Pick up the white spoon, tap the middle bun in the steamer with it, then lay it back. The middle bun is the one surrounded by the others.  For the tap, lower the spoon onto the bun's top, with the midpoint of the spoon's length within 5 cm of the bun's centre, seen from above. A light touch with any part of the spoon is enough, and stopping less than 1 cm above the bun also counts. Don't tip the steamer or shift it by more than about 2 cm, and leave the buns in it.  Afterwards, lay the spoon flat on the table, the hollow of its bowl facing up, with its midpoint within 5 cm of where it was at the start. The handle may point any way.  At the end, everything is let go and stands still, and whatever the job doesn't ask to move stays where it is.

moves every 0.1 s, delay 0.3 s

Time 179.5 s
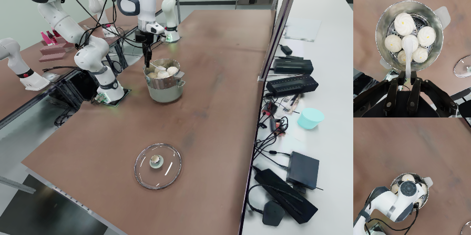C549 R440619465476597491536500407015e342518485

hold
R499507499501500497490
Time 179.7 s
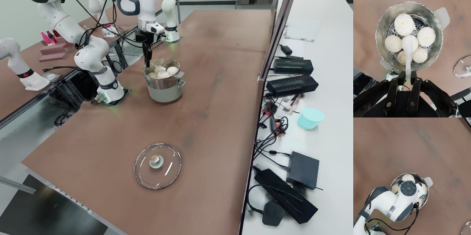C549 R440619465476597491536500407015e342518485

R500513499502500494490
R500517499503500492490
R497516499503500492490
R495513499504500492490
R494510499504499492490
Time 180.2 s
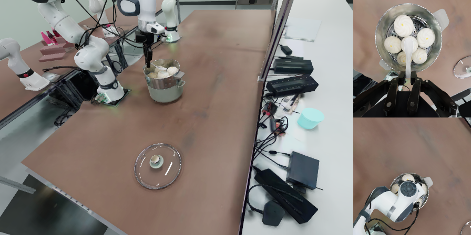C549 R441621465479597491536499407015e342518485

R494508499504498491490
R494507500503498491490
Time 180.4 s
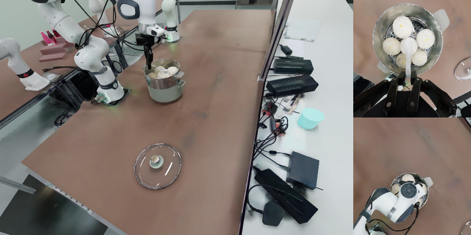C549 R442624465481598492535500406015e342518485

R494507500503498492490
R494507501502499493490
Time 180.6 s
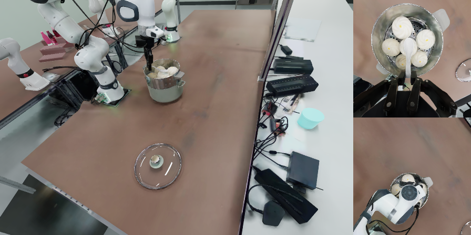C549 R442626465483598494535500406015e341518485

R494505501502499494490
R494504502502498495490
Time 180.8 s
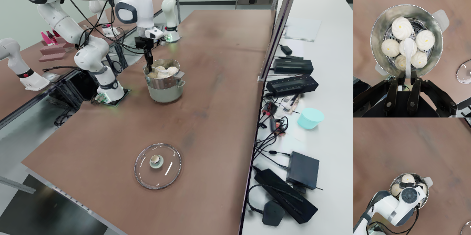C549 R442627464486599495535500406015e339518485

R494502502502498496490
R494501502502498496490
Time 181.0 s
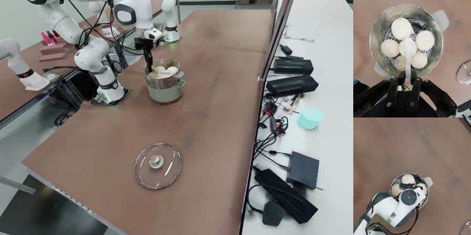C549 R442627464487599495534500406015e339519485

R494501502502498497490
R494501502502498497490
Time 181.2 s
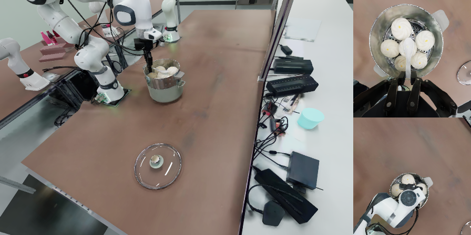C549 R442628464488599495535500406015e338519486

R494500502501499497490
R495500502
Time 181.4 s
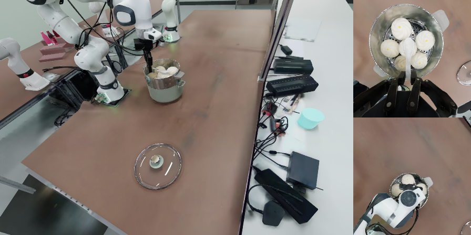C549 R442628464488599495535500406015e338519486

R497500503
R499500503
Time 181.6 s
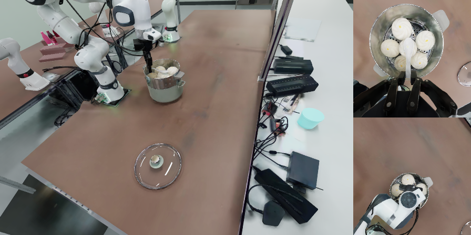C549 R441628464490599496535500406015e336519486

hold
R502500500
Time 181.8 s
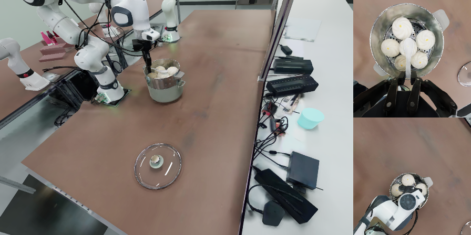C549 R440628464491600496536500407015e334520486

R502500500
R502500499
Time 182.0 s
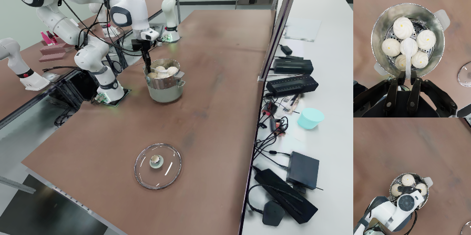C549 R440628465491600496536499407015e333520486

R502500499
R502500500
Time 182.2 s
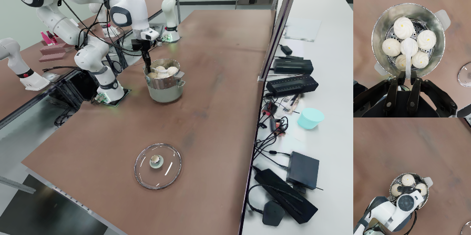C549 R440628465492600496536499407015e333520486

R502500500
R502500500
R502500500
R503487500
R503474500
R511457506
R518444511
R528453518500502500490
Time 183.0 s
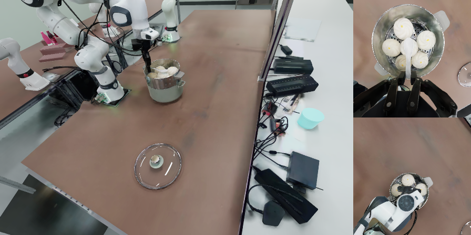C549 R441626465492600496536499407015e333520486

R535467524499504500490
R538483527499506501490
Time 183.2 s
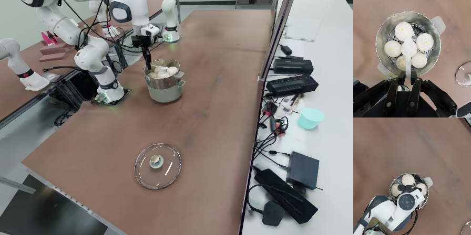C549 R443619465492600496536499407015e333520486

R530495522499506503490
R532500521499510502490
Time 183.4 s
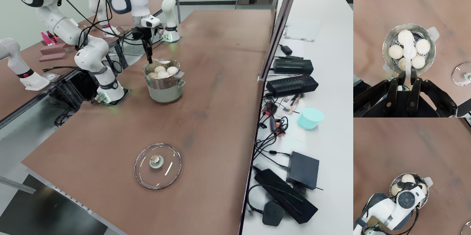C549 R448611468495600497536498407015e334520486

R535501522499514500490
R541500524498516498490
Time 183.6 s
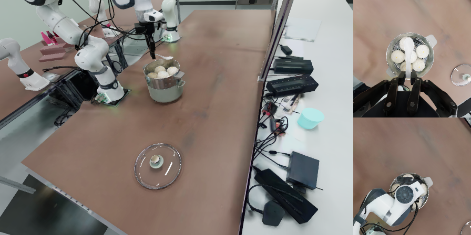C549 R453610472495600496533498406015e338519485

R531500518498512498490
R532500518498513498490
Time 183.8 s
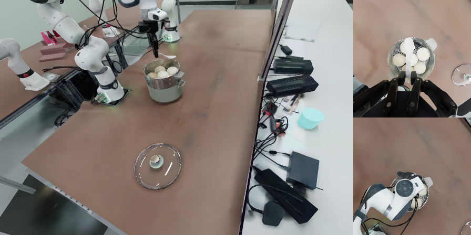C549 R458610475495600496528498404015e343517485

R535500519498515497490
R540499521498518496490
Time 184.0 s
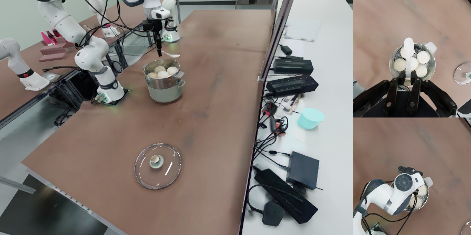C549 R463610479496600496521497402015e347517484

R544500523497518495490
R545500522497519495490
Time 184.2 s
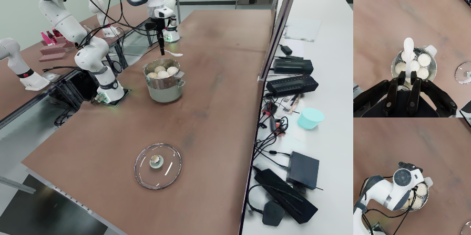C549 R467610482498600496515496401015e351516484

R546501520496518495490
R546502518495518496490
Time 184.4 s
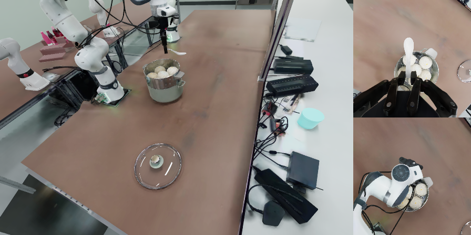C549 R473610486500600495506495400015e355516484

R547503516494518496490
R548503516495518495490
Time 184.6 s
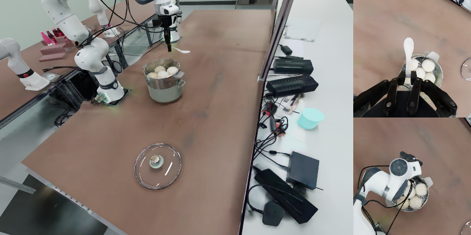C549 R479610491503600496496496400015e360515484

R548507516495518495490
R548511516495518495490
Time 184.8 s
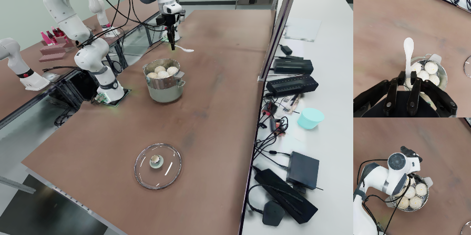C549 R485611494504600494487495401015e365516483

R547514516495518495490
R545520516495518495490
